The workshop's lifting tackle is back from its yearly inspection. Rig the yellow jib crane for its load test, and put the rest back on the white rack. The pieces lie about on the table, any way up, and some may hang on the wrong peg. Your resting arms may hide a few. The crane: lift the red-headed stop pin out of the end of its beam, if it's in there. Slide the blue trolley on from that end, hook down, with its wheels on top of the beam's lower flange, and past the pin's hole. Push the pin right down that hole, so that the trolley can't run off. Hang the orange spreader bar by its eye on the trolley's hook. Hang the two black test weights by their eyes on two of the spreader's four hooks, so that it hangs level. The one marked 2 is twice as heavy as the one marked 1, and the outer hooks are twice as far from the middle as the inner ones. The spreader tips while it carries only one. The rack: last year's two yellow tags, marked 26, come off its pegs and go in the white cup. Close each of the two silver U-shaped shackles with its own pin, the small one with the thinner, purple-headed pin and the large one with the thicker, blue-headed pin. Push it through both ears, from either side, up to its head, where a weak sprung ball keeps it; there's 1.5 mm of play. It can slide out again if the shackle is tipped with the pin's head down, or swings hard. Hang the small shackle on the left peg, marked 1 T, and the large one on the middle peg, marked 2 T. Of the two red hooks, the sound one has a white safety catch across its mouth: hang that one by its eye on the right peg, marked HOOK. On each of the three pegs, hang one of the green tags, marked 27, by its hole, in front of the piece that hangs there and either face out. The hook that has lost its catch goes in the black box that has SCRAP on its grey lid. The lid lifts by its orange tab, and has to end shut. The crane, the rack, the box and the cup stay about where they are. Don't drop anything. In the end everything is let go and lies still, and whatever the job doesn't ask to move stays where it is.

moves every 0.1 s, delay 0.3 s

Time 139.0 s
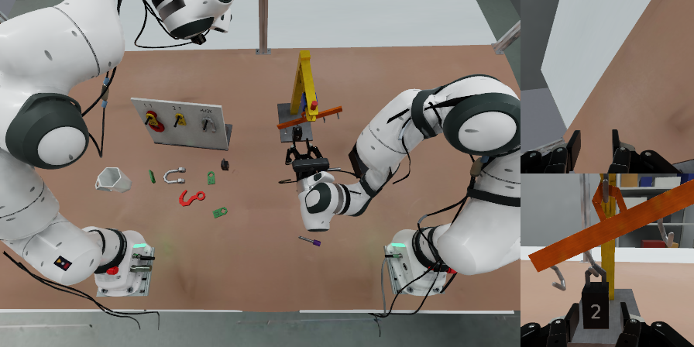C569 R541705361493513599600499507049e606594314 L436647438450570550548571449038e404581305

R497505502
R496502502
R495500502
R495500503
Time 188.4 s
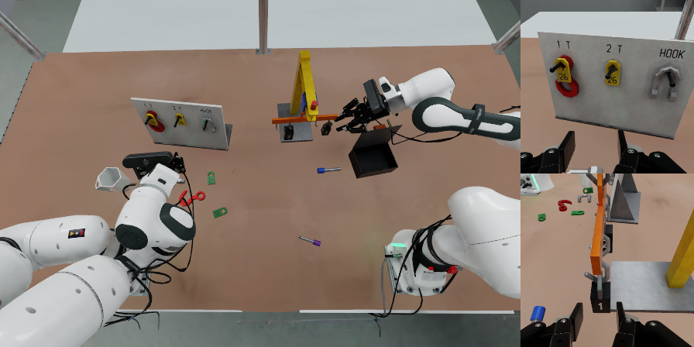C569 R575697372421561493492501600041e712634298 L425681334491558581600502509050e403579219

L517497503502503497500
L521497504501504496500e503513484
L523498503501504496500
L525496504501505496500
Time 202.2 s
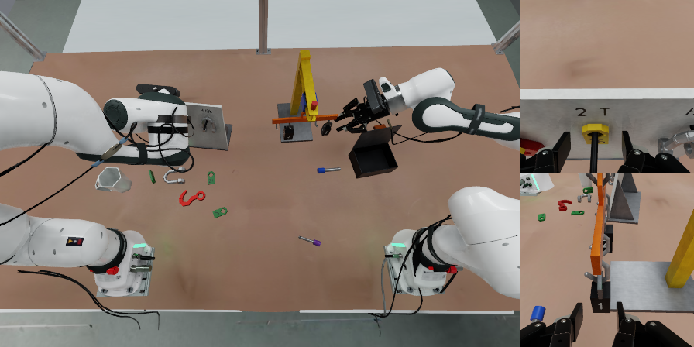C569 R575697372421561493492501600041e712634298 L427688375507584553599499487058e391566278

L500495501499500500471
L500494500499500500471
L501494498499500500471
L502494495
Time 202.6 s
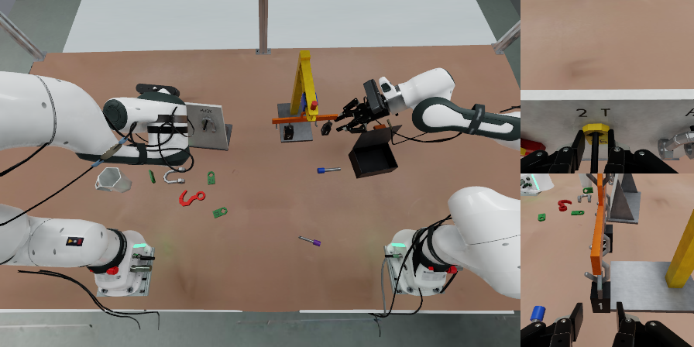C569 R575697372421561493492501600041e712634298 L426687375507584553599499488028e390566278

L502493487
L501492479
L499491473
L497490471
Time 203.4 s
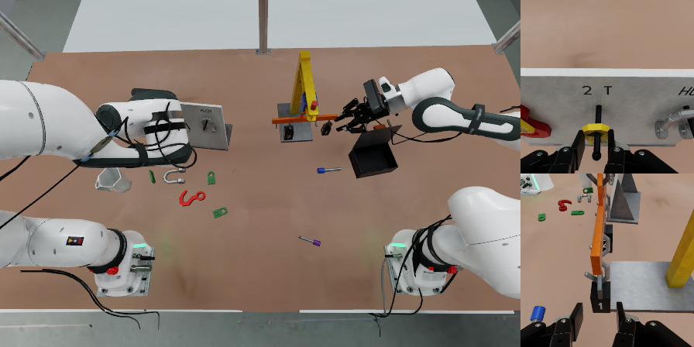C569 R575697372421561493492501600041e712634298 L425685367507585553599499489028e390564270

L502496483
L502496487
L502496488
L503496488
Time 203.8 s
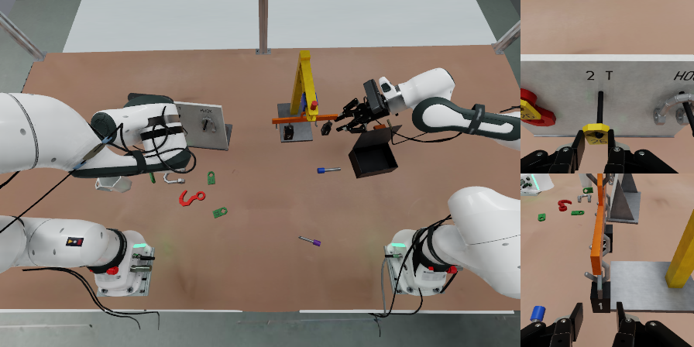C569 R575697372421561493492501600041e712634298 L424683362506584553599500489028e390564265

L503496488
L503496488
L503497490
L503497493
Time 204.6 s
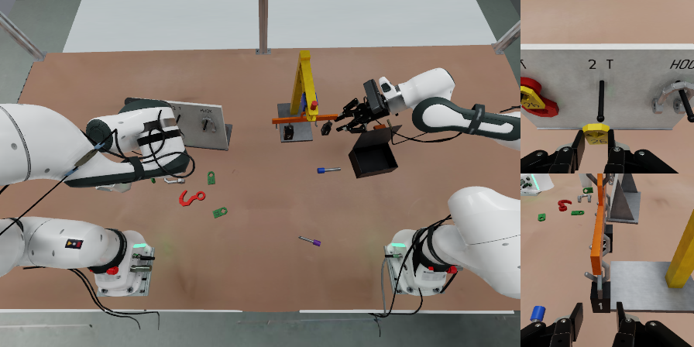C569 R575697372421561493492501600041e712634298 L424683359506584553599500488028e389563260

L505499495
L505498495
L505498496
L504498497
L503498498
L503498498
L503498498
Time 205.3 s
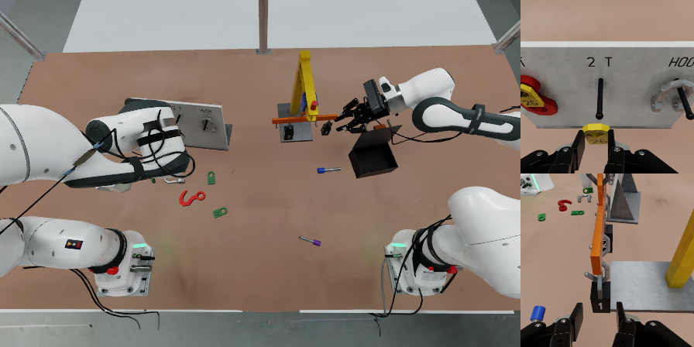C569 R575697372421561493492501600041e712634298 L424683358507584553599500488028e389563260

L503498498
L503498498
L503498498
L503498499
L502498500
L502498501
L501499501
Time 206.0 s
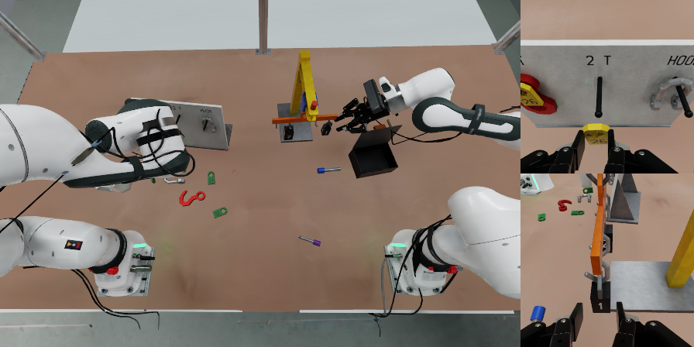C569 R575697372421561493492501600041e712634298 L424683357507585553599499488028e389563259

hold
hold
L502499501
L502499501
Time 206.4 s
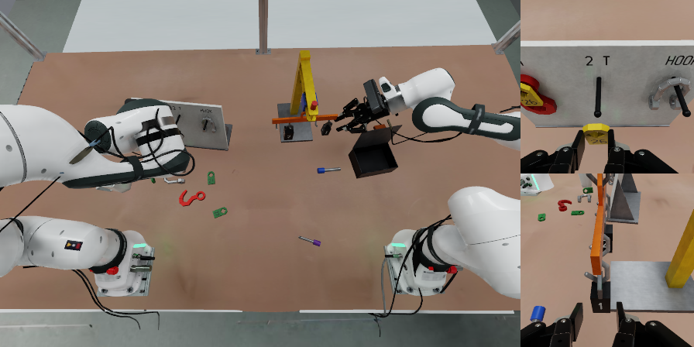C569 R575697372421561493492501600041e712634298 L424682357507585553599499487028e389563259

L502499501
L501499501
L501499501
L501499502
L496497498500496500490
L491495494499493500490
L478493486499486501490
L466492480498479501490
L470494483499482501490
L465496481499482501490
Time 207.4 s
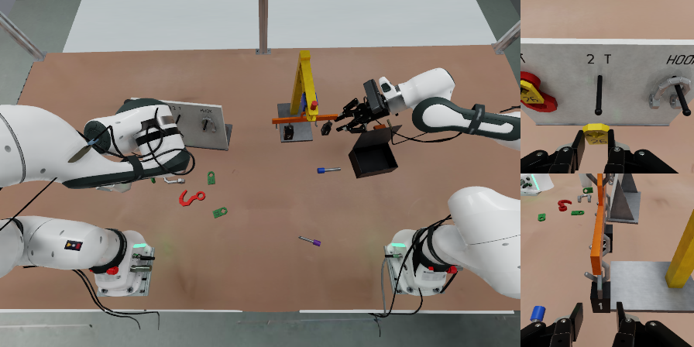C569 R575697372421561493492501600041e712634298 L423682356505585552600499491028e388563258

L460499478499481501490
L461500479499482502490
L457500479499482502490e495501486
L454501478499481502490e494501486
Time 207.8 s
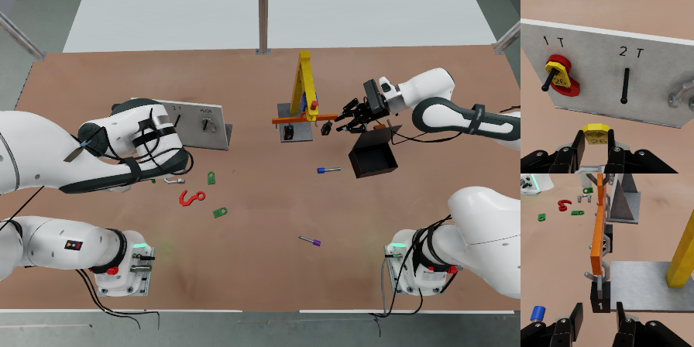C569 R575697372421561493492501600041e712634298 L415680350497586550600499509028e388563254

L455502477498481501490
L454504476498482501490
L454504475498481501490
L455504475499482501490
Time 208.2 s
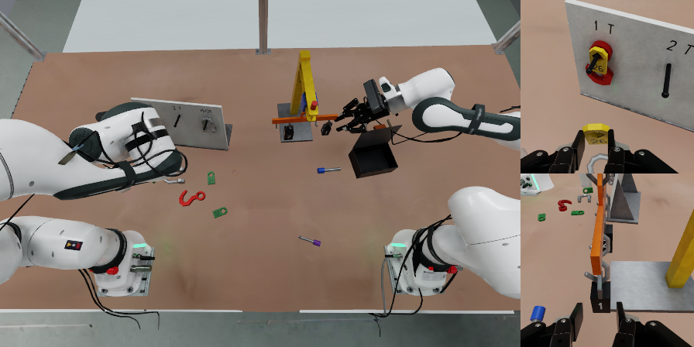C569 R575697372421561493492501600041e712634298 L403681345488587547597500526028e387564250

L452505476499481502490
L449505477499480502490
L449505478499480502490
L449507478499480502490
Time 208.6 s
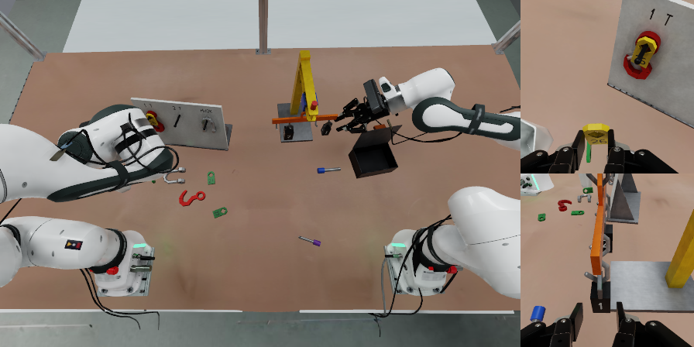C569 R575697372421561493492501600041e712634298 L392683338481589542591500541028e386564247

L450508477498480502490
L455508479498482502490
L459509481498482502490
L463508484498483501490
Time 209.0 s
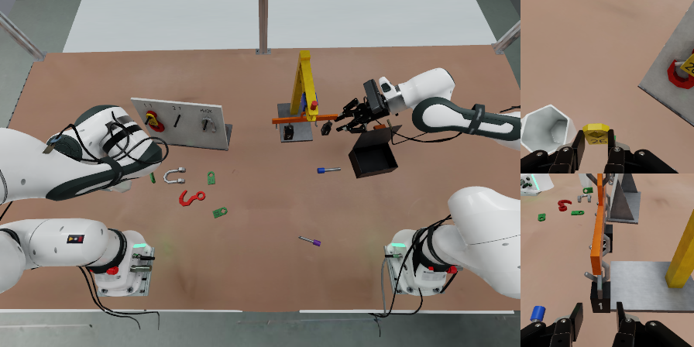C569 R575697372421561493492501600041e712634298 L379686333474589536582501557028e388565245

L467508487498484501490e499498513
L471507489498486501490e497497514
L478506492498490502490
L479506494498491503490
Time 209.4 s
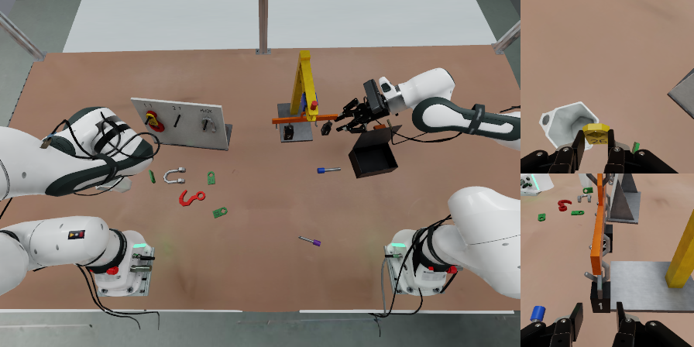C569 R575697372421561493492501600041e712634298 L371688328470590531574501568028e389565245

L479507495497492503490
L478508496496492503490
L479509496496492503490
L482508497496493503490
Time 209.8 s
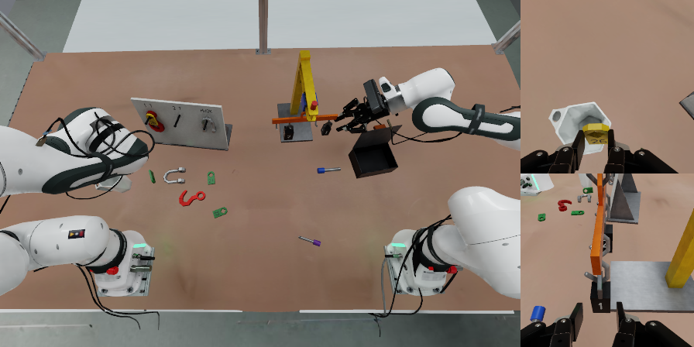C569 R575697372421561493492501600041e712634298 L367689326468590529566499575028e389565246

L483509497495493503490
L484509498495493503490
L485508500496493503490
L488508501496494502490
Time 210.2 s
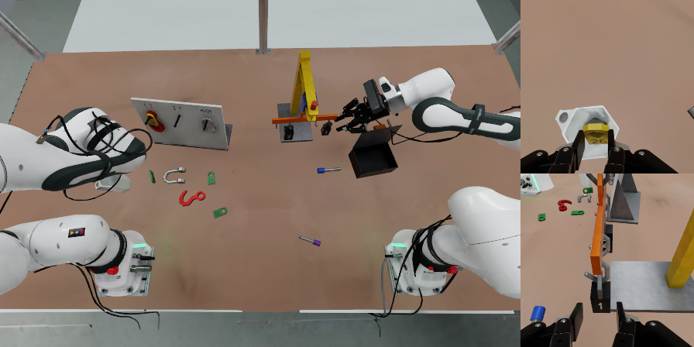C569 R575697372421561493492501600041e712634298 L364690325467591526562500579028e389564247

L491506503497496502490
L493505504497498502490
L494504505497499502490
L494503506497499502490
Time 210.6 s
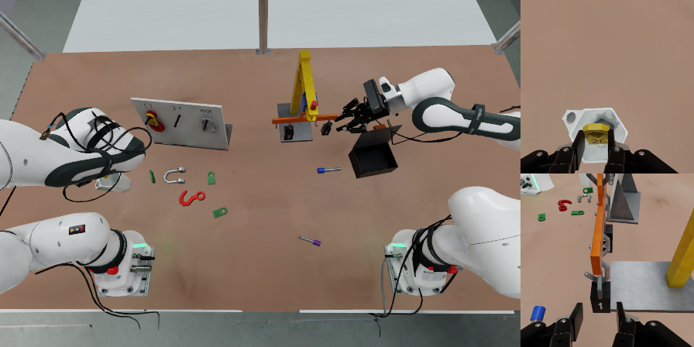C569 R575697372421561493492501600041e712634298 L361692324465591523557501582028e390564250

L494503506497499502490
L494503505497499502490
L493504505497499502490
L493504505497499502490
L493504505497499502490
L493504505497499502490
L493504505497499502490
L495504503497499502490
L497504501497499501490
L499503499
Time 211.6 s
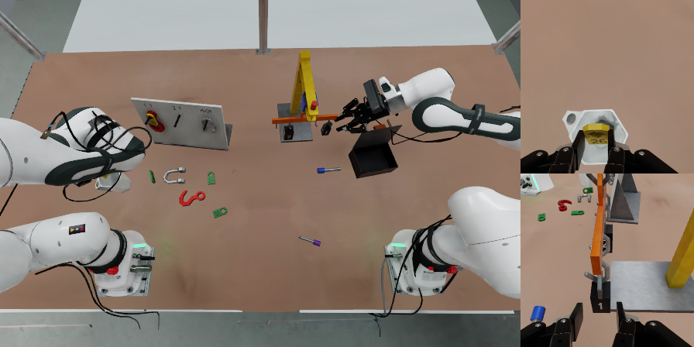C569 R575697372421561493492501600041e712634298 L361691324465591523557501582028e390564251

hold
L498499499
L498498498
L498498498
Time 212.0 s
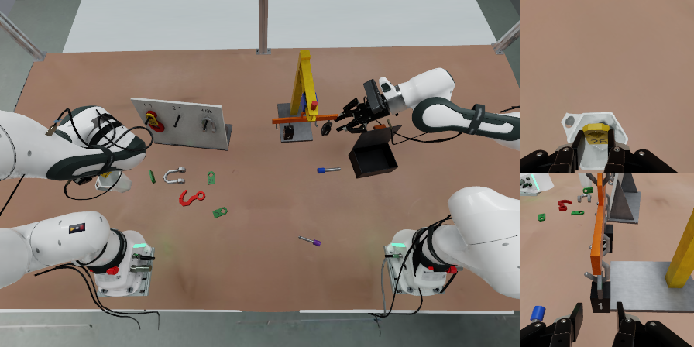C569 R575697372421561493492501600041e712634298 L360693325465591521556503583028e390564255

L498498498
L498498498
L498498498
L498498498
L498498498
L499498498
L499499498
hold
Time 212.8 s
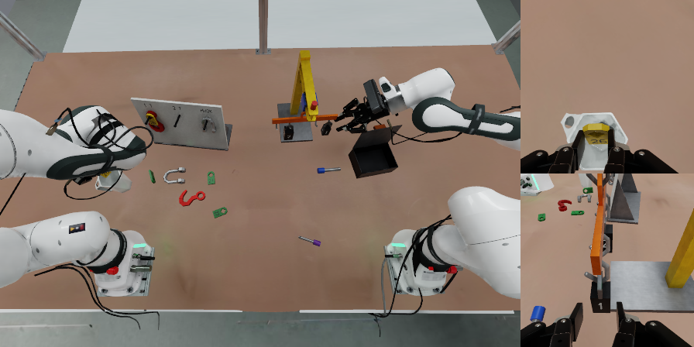C569 R575697372421561493492501600041e712634298 L360693325464591521556503583028e390564255

hold
L500505498
L501511498
L501521497
L501531496
L500538495
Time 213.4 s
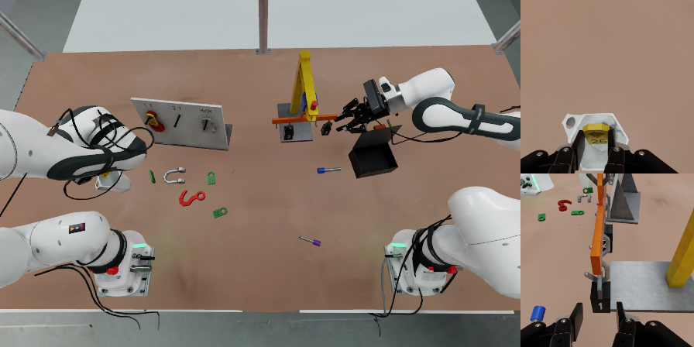C569 R575697372421561493492501600041e712634298 L360693326463591521556504583028e390564256

L500541493
L500538492
L501534491
L500527490
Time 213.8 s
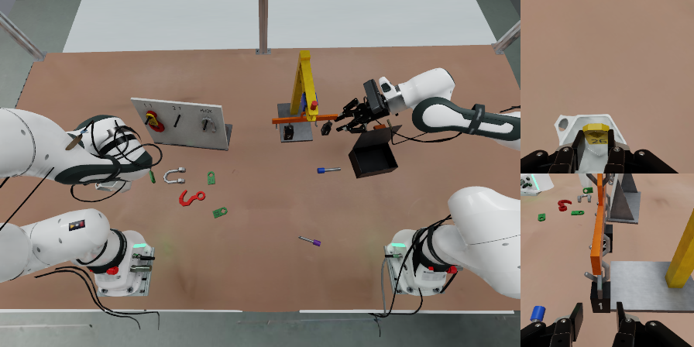C569 R575697372421561493492501600041e712634298 L360699327462590522556504583028e391564262

L500522490
L498515490498501499514
L498510491499501499507
L497507491499501499507
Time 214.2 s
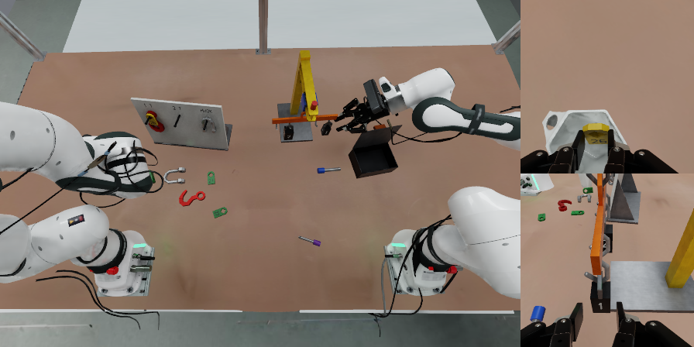C569 R575697372421561493492501600041e712634298 L361707327463590521556504583028e391564271

L497505492
L496504492
L496504492
L496504492
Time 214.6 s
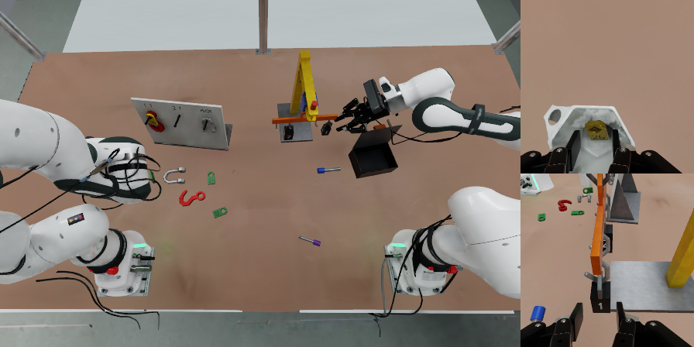C569 R575697372421561493492501600041e712634298 L361709327463591521556504583035e390565273

L496504492
L496504492
L496503494
L496501496
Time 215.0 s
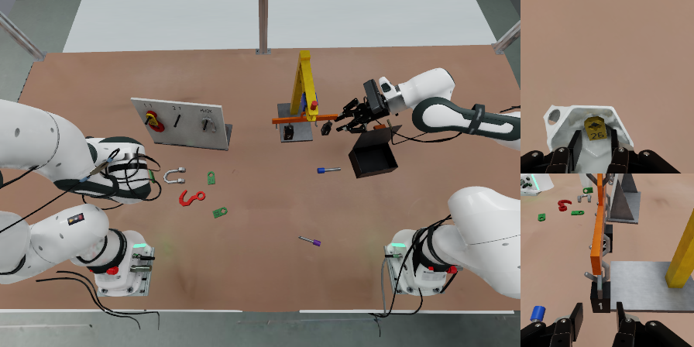C569 R575697372421561493492501600041e712634298 L361709326463591520556504583035e390565273

L497499500
L497494501
L497489502
L498479502
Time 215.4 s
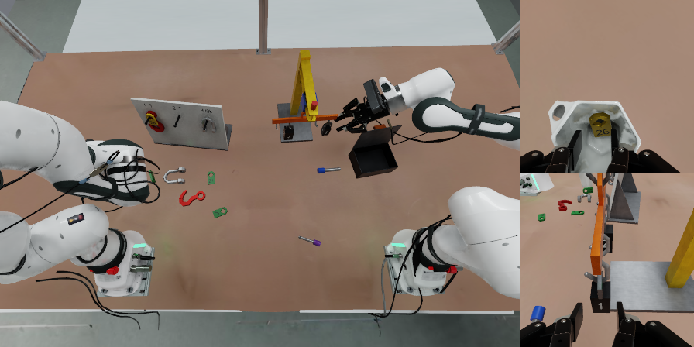C569 R575697372421561493492501600041e712634298 L361710324464591519556505583035e390564273

L499469504
L502460510504500501500
L503455512505500501500
L505458510504500501500
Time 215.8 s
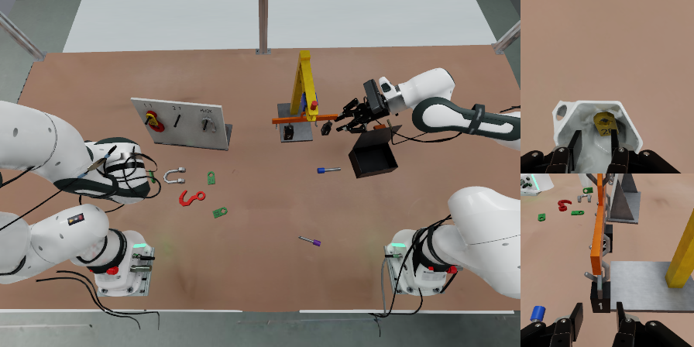C569 R575697372421561493492501600041e712634298 L359709322464592516556507583035e390564270

L506462507503501501500
L507473505
L507482503
L507488502
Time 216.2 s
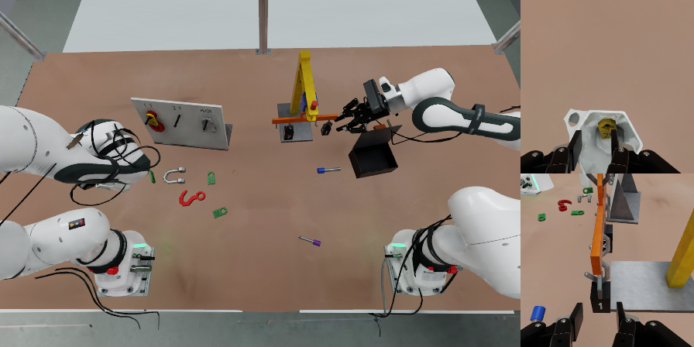C569 R575697372421561493492501600041e712634298 L358699324463591518556506583035e390564262

L507490500
L507491500
L507491500
L507491500
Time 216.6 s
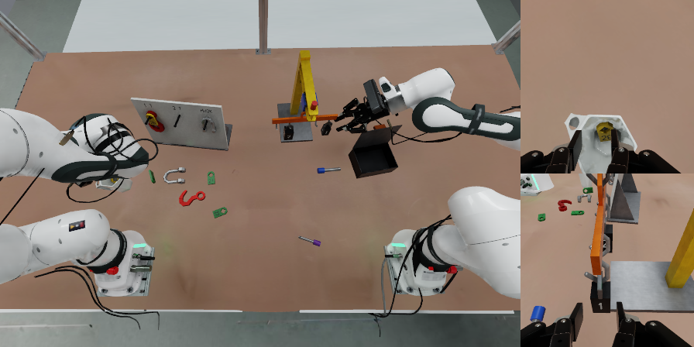C569 R575697372421561493492501600041e712634298 L358697325463591520556505582035e390564259

L507491500
L507491500
L506491501
L504492502
L502495502
L501498500
hold
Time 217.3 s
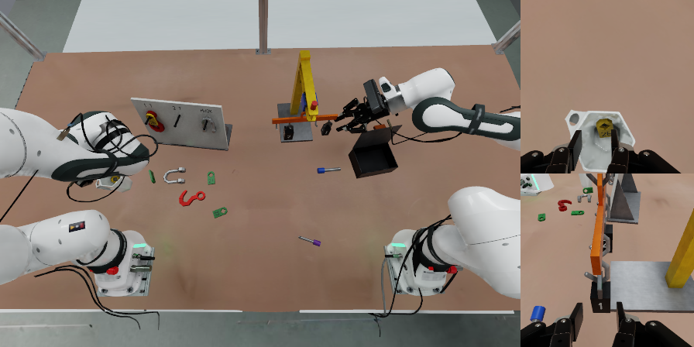C569 R575697372421561493492501600041e712634298 L360695325463591520556505582035e390564258

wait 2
L500500500e500500498
L499499503501500500500e500500498
L497497508503501500500e499500497
L495495514504502501500e499500496
L493492521506504501500e498500495
L491490529508505502500e497500495
L490488536510507502500e496500494
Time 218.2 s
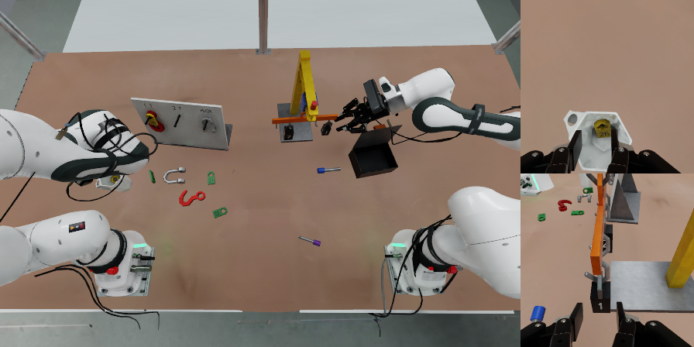C569 R575697372421561493492501600041e712634298 L360694325463591521556504583035e390564257

L491486541512507501500e495500494
L493485544513508501500e495500493
L495482548514509500500e494500492
L498480550515510500500e494500491
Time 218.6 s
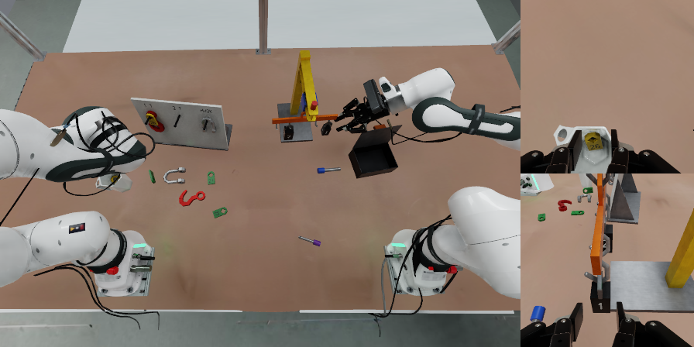C569 R575697372421561493492501600041e712634298 L358691332463589528560500580035e390564255

L502478553515511499500e493500491
L506476554515512498500e492500491
L511475554514513497500e491500491
L516474555514514496500e490500491
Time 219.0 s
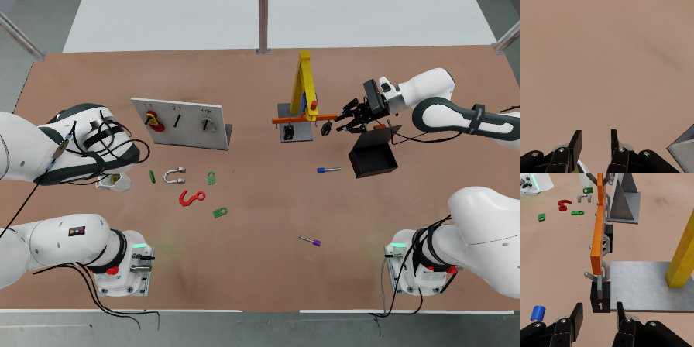C569 R575697372421561493492501600041e712634298 L356685346465584542567491574035e388564253

L521472555513515495500e489500491
L527472553512516493500e487500491
L532472550511517493500e486500491
L536471548510518492500e485500491
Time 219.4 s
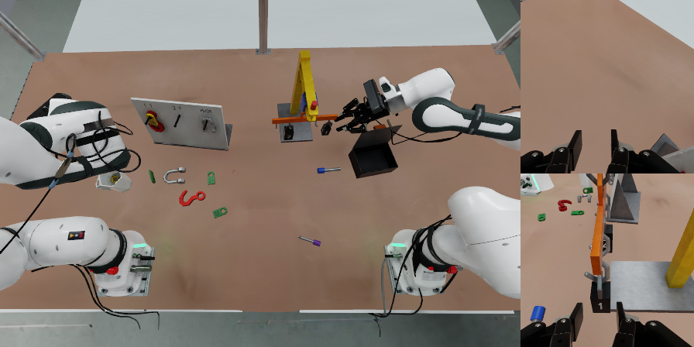C569 R575697372421561493492501600041e712634298 L358677362473577558575480562035e385564250

L542473543508518492500e484501491
L547475537506519492500e483501491
L551476533505519492500e483501492
L553479527502520492500e483502492
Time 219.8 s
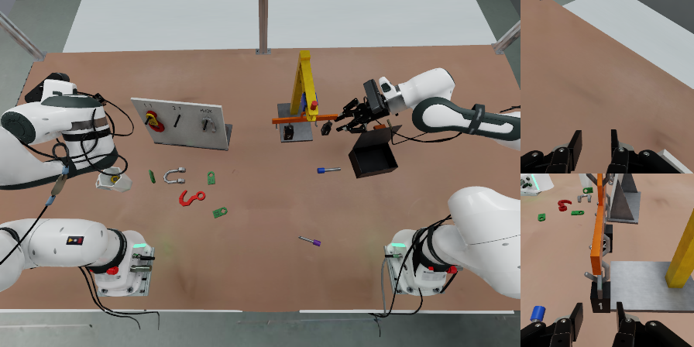C569 R575697372421561493492501600041e712634298 L367665378489569571584468544035e380564247

L554482521500520492500e481502492
L555487513498520493500e478502493
L555495502495520494500e476503493
L555500494493520495500e476503493
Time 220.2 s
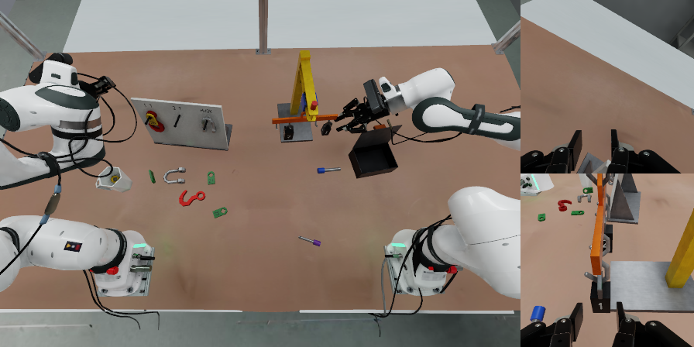C569 R575697372421561493492501600041e712634298 L380654390508564577589460524035e375564245

L553504488491519496500e477504494
L549508483490518498500e476504495
L545512479489517499500e476504496
L540517475488516501500e476504498
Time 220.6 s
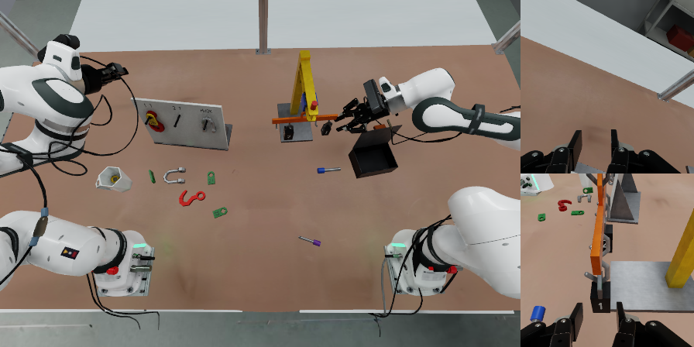C569 R575697372421561493492501600041e712634298 L393648393523564573590457509035e369565244

L536521472487515502500e476505499
L530523470487513504500e476505501
L525526469486512506500e476505502
L520528468486511507500e477506503
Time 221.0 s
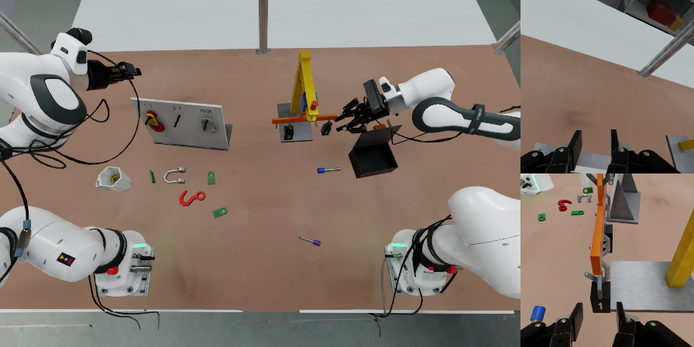C569 R575697372421561493492501600041e712634298 L406648389537569563590457495035e361566243

L514530468486509508500e477506504
L508531469487508510500e478506505
L503532471488506511500e479506506
L499532472489505512500e480506507
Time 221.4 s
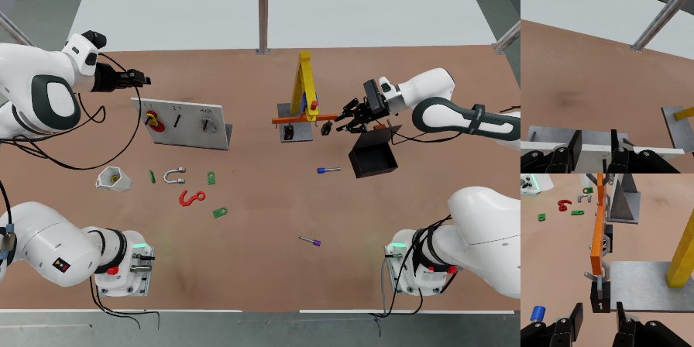C569 R575697372421561493492501600041e712634298 L411652383540576551591461488035e354568243

L495532474490503513500e481506507
L491532476490502513500e481506508
L488531478491501513500e482506508
L485529480493501514500e483506508
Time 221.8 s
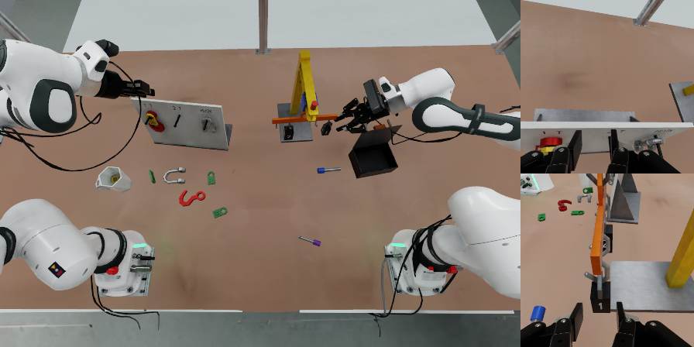C569 R575697372421561493492501600041e712634298 L412658377535584542594469485035e347570245

L483527483494500514500e484506508
L482525486495499514500e485506508
L481524488496498513500e486506508
L481522490497498513500e487505508
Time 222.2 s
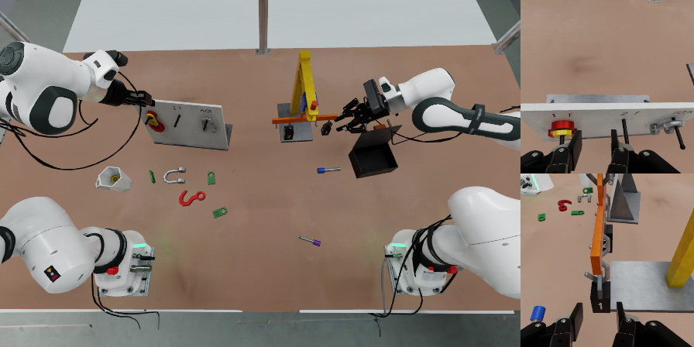C569 R575697372421561493492501600041e712634298 L409665373527589536596478483035e342571247

L480519492497498512500e489505508
L481517493498497512500e490505507
L481515495499497511500e491504506
L482512497500497511500e493504506
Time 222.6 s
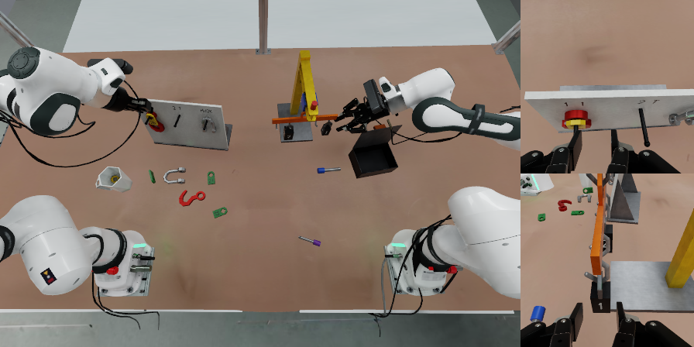C569 R575697372421561493492501600041e712634298 L405670371519592534598486483035e338573250

L484510497500497510500e494503505
L486508498500497509500e495502504
L488506498500497507500e497501503
L489505499500497506500e498501502
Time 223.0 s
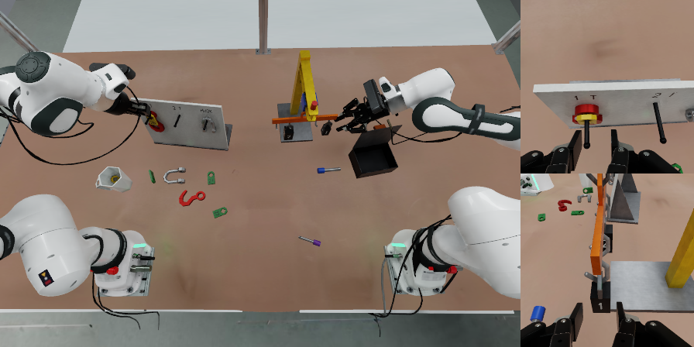C569 R575697372421561493492501600041e712634298 L401674370513593534598492484035e336574251

L489504499500497506500
L490503499500497506500
L491503499500497506500
L491503499500497506500
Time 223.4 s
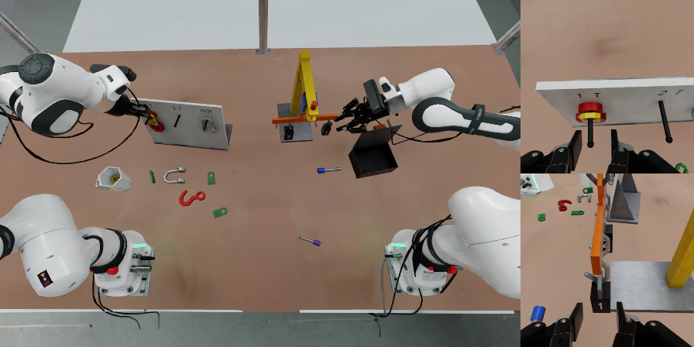C569 R575697372421561493492501600041e712634298 L401674370512594533598493484035e335575252

L491503499500497506500
L491503499500497506500
L491503499500497506500
L493502499501498505500
L496501500501498503500
L497500500
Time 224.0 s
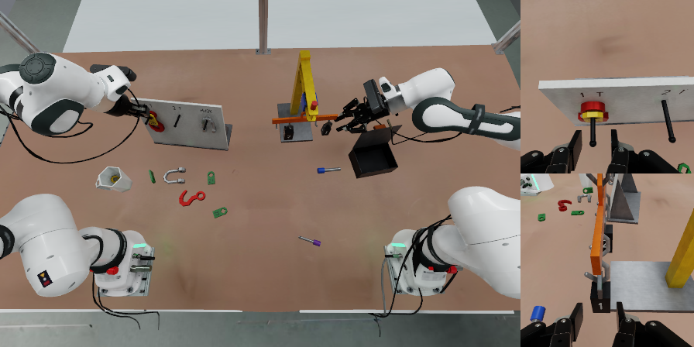C569 R575697372421561493492501600041e712634298 L400675370510594533599495485035e335575252

L498500500
L498500500
L498500500
L498500500
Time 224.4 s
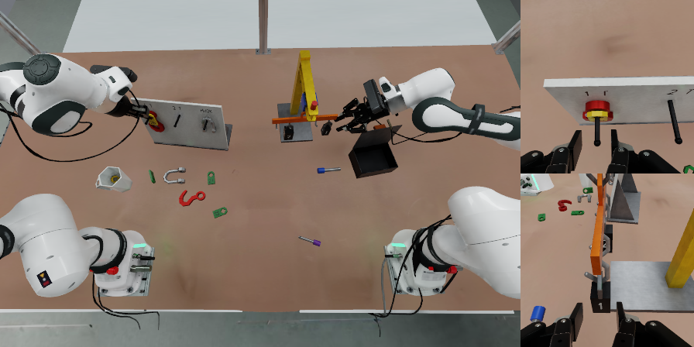C569 R575697372421561493492501600041e712634298 L399675370507594533599498486035e335575252

L498500500
hold
hold
hold
hold
